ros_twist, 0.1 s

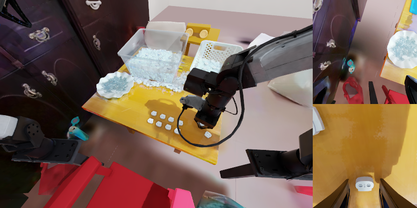R 135 -163 15, -1 -2 -100, 86 -52 0, 40. L 277 450 313, 45 1 -89, 0 -100 -1, 98. Camera -80 -1 425, 59 6 -81, 6 -100 -2

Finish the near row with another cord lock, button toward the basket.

right_twist: {linear: {x: 0.002, y: -0.001, z: 0.003}, angular: {x: 0.02, y: -0.01, z: 0.04}}
right_gripper: {position: 0.038}
left_twist: {linear: {x: 0.000, y: 0.000, z: 0.000}, angular: {x: 0.00, y: 0.00, z: 0.00}}
left_gripper: {position: 0.098}
